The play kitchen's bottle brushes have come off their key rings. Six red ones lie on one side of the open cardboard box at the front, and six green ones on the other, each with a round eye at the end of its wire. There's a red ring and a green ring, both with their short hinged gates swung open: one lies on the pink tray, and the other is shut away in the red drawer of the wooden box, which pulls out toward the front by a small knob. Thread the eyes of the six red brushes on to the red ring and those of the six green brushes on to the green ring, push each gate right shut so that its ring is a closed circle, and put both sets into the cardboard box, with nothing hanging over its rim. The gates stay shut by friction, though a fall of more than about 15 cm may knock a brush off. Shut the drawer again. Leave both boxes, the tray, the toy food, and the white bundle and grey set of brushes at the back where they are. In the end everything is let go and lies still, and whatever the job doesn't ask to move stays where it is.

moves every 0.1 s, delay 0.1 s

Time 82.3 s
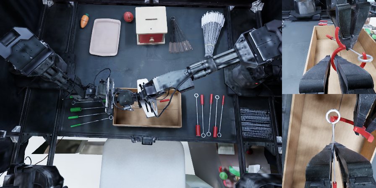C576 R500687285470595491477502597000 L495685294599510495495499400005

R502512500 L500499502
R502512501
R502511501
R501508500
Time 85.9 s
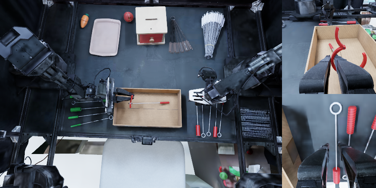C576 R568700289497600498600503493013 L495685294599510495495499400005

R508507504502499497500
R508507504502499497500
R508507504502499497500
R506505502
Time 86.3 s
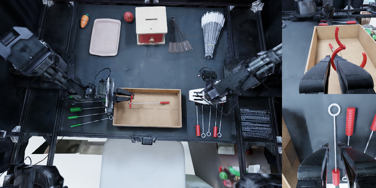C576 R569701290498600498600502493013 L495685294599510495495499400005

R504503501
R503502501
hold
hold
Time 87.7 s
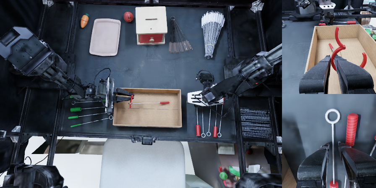C576 R570709290500600499600500495013 L495685294599510495495499400005

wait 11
R500501500
R500500500
hold
hold
R500500500500500500487
R500500500500500500487
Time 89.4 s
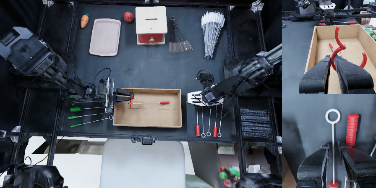C576 R570709290499600499600501495004 L495685294599510495495499400005

hold
hold
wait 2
R498487500
R496474500501500500499
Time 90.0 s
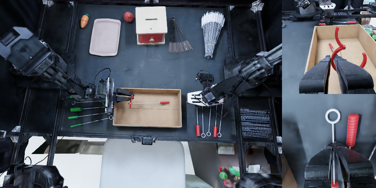C576 R570709290500600500600500495001 L495685294599510495495499400005

R486456498501497502499
R477444495501494503499
R459446493500478506499
R445452492498465508499
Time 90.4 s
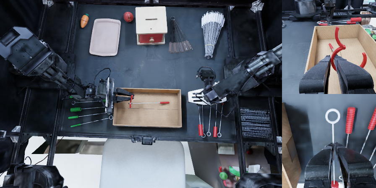C576 R567696289501600502600499503001 L495685294599510495495499400005

R432462493499456510499
R426470493500451511499
R424473493501449512499
R424473493502449513499
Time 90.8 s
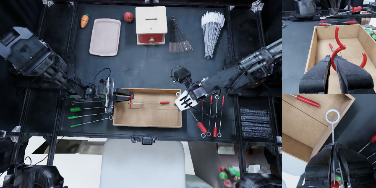C576 R546685287491600499580508560001 L495685294599510495495499400005

R425473493505449514499
R425472493506449514499
R430473493507452514499
R434474495507456514499
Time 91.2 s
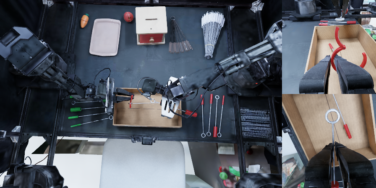C576 R522679284480598496522508597001 L495685294599510495495499400005

R449482497505471511499
R463489499503484509499
R475496501500493506499
R480499502499497506499
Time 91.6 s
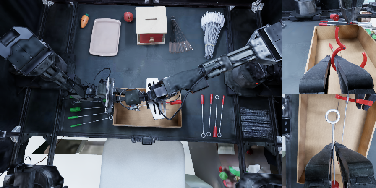C576 R508678283474597495485501599001 L495685294599510495495499400005

R483500503499500505499
R484501503498501505499
R486502503499501504499
R487501504499501504499
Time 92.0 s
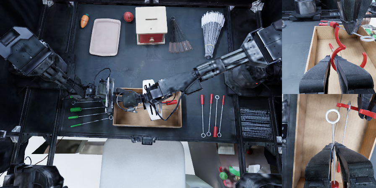C576 R505683283473596494483501599001 L495685294599510495495499400005

R489497504499501503499
R491491503498501504499
R492489504498501504499
R492488503498501504499
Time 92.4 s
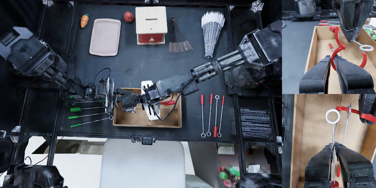C576 R504685283473596495483501599001 L495685294599510495495499400005

R493488503499501503499
R494488503499501503499
R494489503499501503499
R495490501
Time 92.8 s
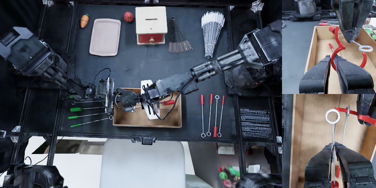C576 R504685284472596494483501599001 L495685294599510495495499400005

R496490500
R496491499
R497494499
R499497500
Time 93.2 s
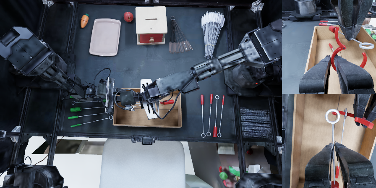C576 R502683284470595494484501599001 L495685294599510495495499400005

R500498500
hold
hold
hold
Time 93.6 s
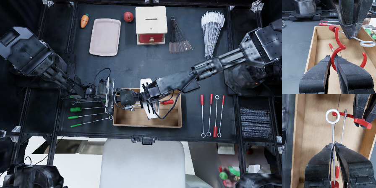C576 R502683284470595494484501599001 L495685294599510495495499400005

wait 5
R499501501500501500499
R498502503499503500499
R498506502499503499499
R498510502
R498513501
R498516499
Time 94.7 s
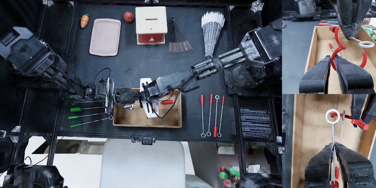C576 R502682285469595494486502599001 L495685294599510495495499400005

R499520500
R500522500501500497499
R500524500501501496499
R500524500501501496499
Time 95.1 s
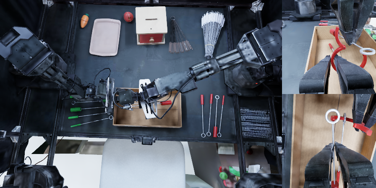C576 R501685284469595494486502599001 L495685294599510495495499400005

R500519500501501497499
R500513500
R500509501
R500509500
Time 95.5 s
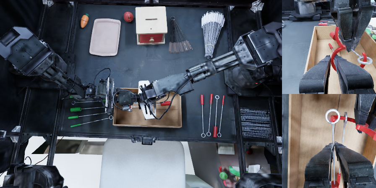C576 R500688284471595494486502599001 L494685294599510495495499400005

R500509500
R501509501
R501507501
R501504501
R501504500
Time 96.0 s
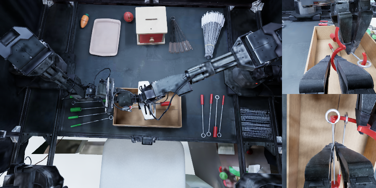C576 R500690284472596494486502599001 L494685294599510495495499400005

R501502500
hold
hold
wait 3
R500501500500500500514
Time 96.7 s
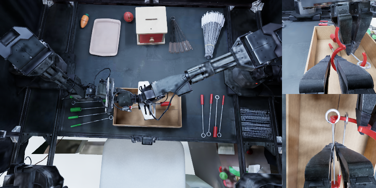C576 R500691284472596495487502599001 L494685294599510495495499400005

R500501500500500500513
R501500500500500500509
hold
hold
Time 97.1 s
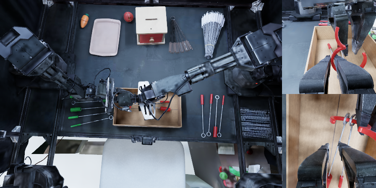C576 R500691284472596494487502599013 L494685294599510495495499400005

hold
R508491500
R516480499
R534474494501491499500
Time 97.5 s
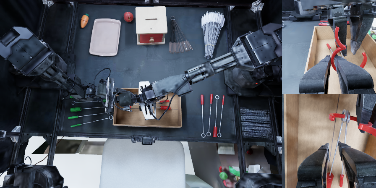C576 R503690285473596495488501599013 L494685294599510495495499400005

R548473488503483498500
R562483480505473497500
R570493477506468495500
R574498477506465494500
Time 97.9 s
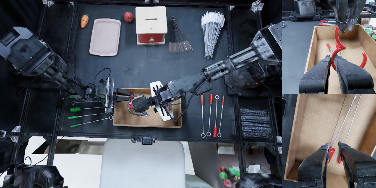C576 R519685282478597495466498594013 L494685294599510495495499400005

R574500477506463494500
R574501478506462494500
R574503479506461494500
R573511480506460494500
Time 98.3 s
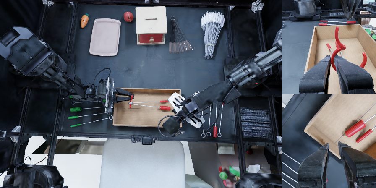C576 R544686273488599495428495569013 L494685294599510495495499400005

R571518481505458493500
R566526483505460493500
R560532485505462494500
R540531490503475496500
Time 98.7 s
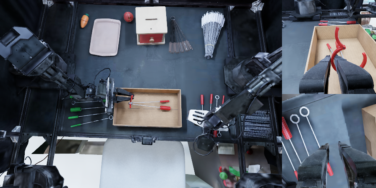C576 R569694265498600498402498520013 L494685294599510495495499400005

R524530495502486497500
R511520500501495498500
R506511501501497498500
R505506500
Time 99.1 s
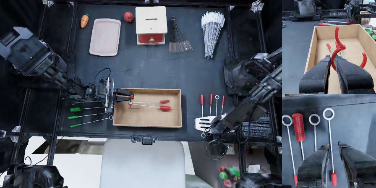C576 R574701263499600498400499509013 L494685294599510495495499400005

R505504500
R504504500
R504503500
R504503500
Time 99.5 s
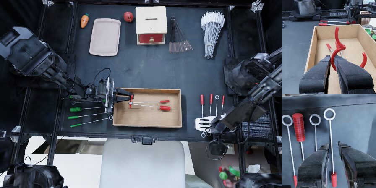C576 R574701263500600499400500508013 L494685294599510495495499400005

R503502500
R502501500
hold
hold
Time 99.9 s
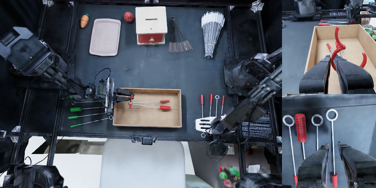C576 R575702263501600499400501507013 L494685294599510495495499400005

hold
R500504504500499500500
R499508507500498500500
R498510505
R497511503
R496511502
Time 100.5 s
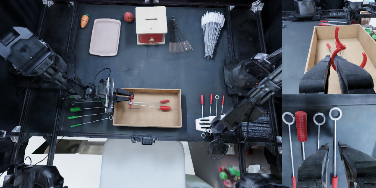C576 R576705264501600499400501504013 L494685294599510495495499400005

R496510502
R496509502
R497509502
R497506502
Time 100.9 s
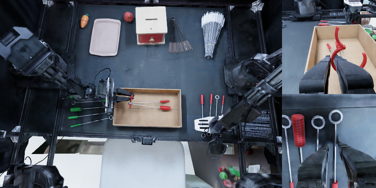C576 R576708264501600499400501504013 L494685294599510495495499400005

R497503502
R496501503
R496501503
R497501502
R497501502
R496501503
R496501503
R497501502
R497501502
R496501503
R496501503
R497501502
R497501502
R496501503
R496501503
R497500502
R497500502500501500487
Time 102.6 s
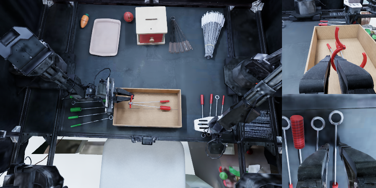C576 R576709264501600499400501504013 L494685294599510495495499400005

R496500503500501500487
R497500502
R496500502
R497500502
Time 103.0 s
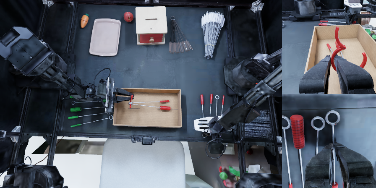C576 R576709264501600499400501504001 L494685294599510495495499400005

R497500502
R494486502
R492473503499501501500
R483454502497504502500
R475441499495508503500
R456444503494522505500
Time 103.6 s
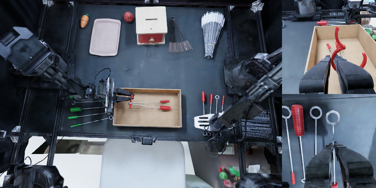C576 R573698267502600499400502508001 L494685294599510495495499400005

R442452507493534507500
R430463511493543509500
R424468512493546510500
R422473513493546509500
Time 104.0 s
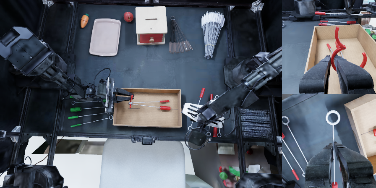C576 R555686271494600495412497547001 L494685294599510495495499400005

R422474514493544509500
R422474515493543509500
R421473514493542510500
R426474513493538510500
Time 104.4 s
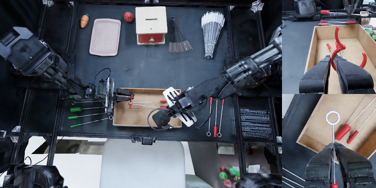C576 R529680277482598495451496587001 L494685294599510495495499400005

R430475513492535509500
R447483510494525508500
R462491507496516506500
R475498502498508505500
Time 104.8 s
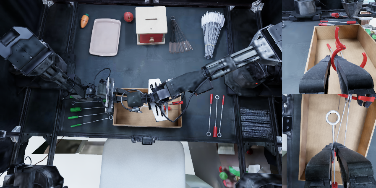C576 R509676283474596497488500599001 L494685294599510495495499400005

R481502499498504504500
R485504500498502504500
R486504500499502504500
R487504500499501504500
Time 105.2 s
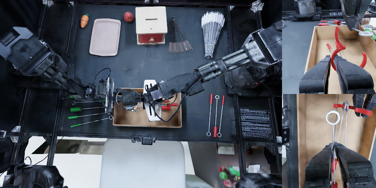C576 R505680283472596497492501600001 L494685294599510495495499400005

R489505500499501503500
R491500500
R494495502
R495493501
